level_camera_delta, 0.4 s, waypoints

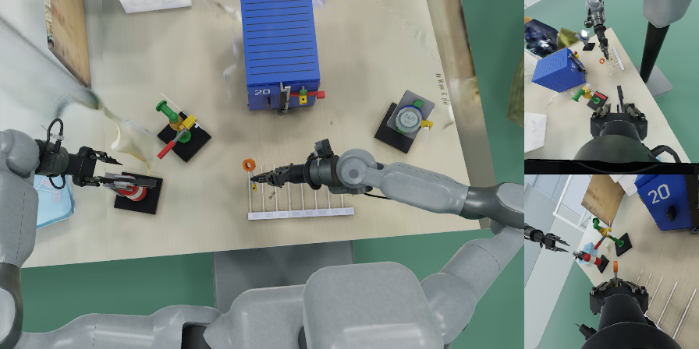R -26 1349 267, -82 57 3, 52 73 44, 9. L -364 1229 261, 52 85 6, -22 20 -95, 37. Camera 1492, 0 98 20, 100 0 0

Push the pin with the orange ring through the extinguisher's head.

R500500500500500500491 L578493514539530513505
